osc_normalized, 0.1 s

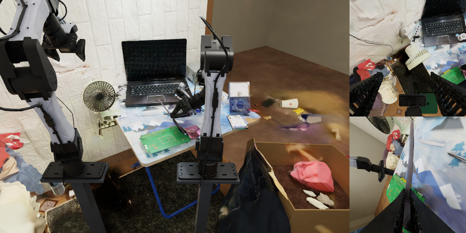R 261 -109 68, -15 84 -53, 62 -34 -71, 12. L 275 270 317, 47 0 -88, 0 -100 0, 94. Camera -518 -122 625, 81 1 -59, 1 -100 0

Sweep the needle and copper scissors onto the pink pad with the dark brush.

[-0.002, -0.009, 0.029, -0.010, -0.003, 0.008, 1.00, 0.000, 0.000, 0.000, 0.000, 0.000, 0.000, -1.00]
